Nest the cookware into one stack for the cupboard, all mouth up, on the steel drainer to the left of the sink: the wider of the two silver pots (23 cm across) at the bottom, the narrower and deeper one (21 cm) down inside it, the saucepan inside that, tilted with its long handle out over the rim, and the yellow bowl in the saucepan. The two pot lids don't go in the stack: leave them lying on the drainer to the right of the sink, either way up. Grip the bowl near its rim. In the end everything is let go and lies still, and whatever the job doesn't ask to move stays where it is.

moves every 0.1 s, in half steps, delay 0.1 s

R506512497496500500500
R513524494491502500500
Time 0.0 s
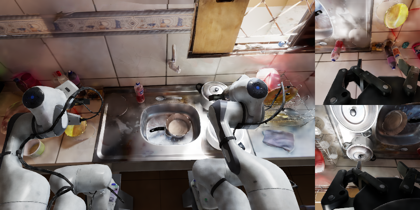C558 R576693377500589546400502496088e568648228 L395689370495587550400496497089e416649219

R531558486478502499494
R550588480468504500494
R574620475454506499489
R588642472446506497495
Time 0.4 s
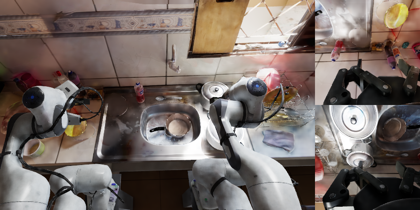C558 R580704374499594534400500498082e568643233 L395689370495587550400496497089e416649219

R595652471440506496490
R596656472437506497495
R592642476441504499491
R589626482445504499500
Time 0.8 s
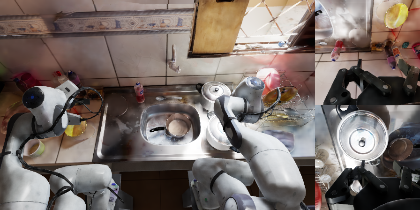C558 R592728367499600506400499502071e568631250 L395689370495587550400496497089e416649219

R574590492460502498495
R560562500470500497500
R541530505483498497500
R529506505493498496500
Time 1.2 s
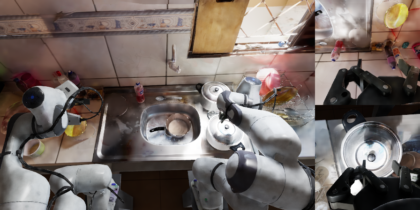C558 R599741365498599487400498505066e570623269 L395689370495587550400496497089e416649219

R522494506
R517488503
R515488502
R516488500
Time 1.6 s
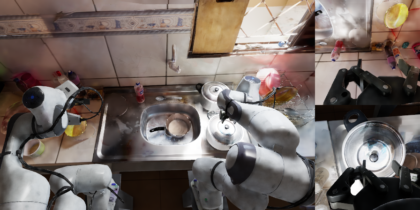C558 R600742366498599486400499505066e570622273 L395689370495587550400496497089e416649219

R513490501
R508492498
R504494498
R499496497
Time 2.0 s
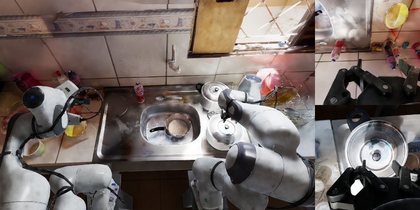C558 R602741367500599486400500504066e570622273 L395689370495587550400496497089e416649219

R498498496
R498498496
R498498496
hold
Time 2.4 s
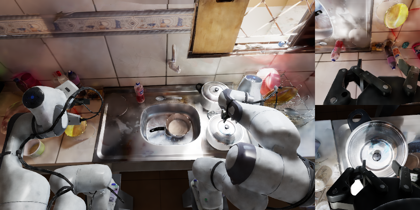C558 R602741366500599486400500504066e570622273 L395689370495587550400496497089e416649219

hold
hold
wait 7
R499518497
R499532497
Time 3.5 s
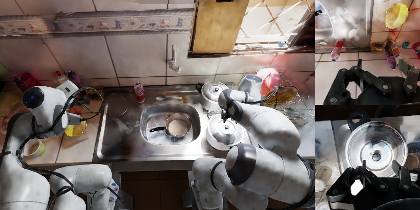C558 R602741366499599486400500504066e570622272 L395689370495587550400496497089e416649219

R500550496 L514510503496500500500
R504566498 L527522506489500499500
R505568499 L555542513480500498500
R507568500 L581560519471498498500
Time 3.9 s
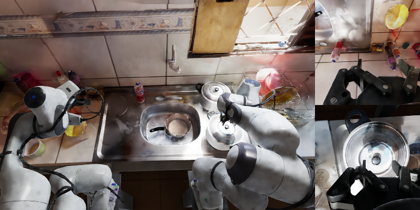C558 R601747364499599487400500504066e571622274 L397691370495588548400496497089e416647221

R508560502 L614578526464498495495
R509554505 L634590531455498495495
R509538505 L650590532453498494493
R508526507 L656588534453496494500
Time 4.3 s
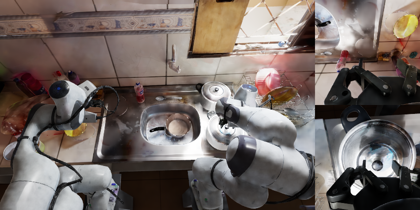C558 R601754363499599486400499504066e571621278 L414704372496595532400497497084e415638232

R509516508498500499460 L664582531456496493495
R508510509498500499460 L667578526457496494500
R508510509500500500460 L670572521460496493495
R508510509500500500460 L673566516464496495500
